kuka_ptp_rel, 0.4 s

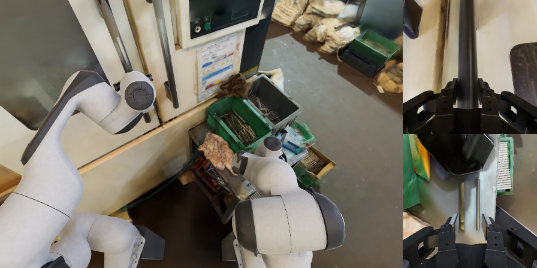R joints -38 -21 41 -170 24 156 -11, 330 -343 113, 6 -6 -100, -82 -58 -1, 34. L joints -8 -36 -11 -132 41 133 72, 495 215 576, 75 35 -57, -42 91 0, 27. Camera -84 -48 1138, 53 0 -85, 2 -100 1

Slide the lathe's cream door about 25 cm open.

R: GRIP(34.1)
L: PTP_REL {A1 -0.97, A2 -5.34, A3 3.37, A4 -4.35, A5 -0.45, A6 0.74, A7 3.06}
L: GRIP(0.0)
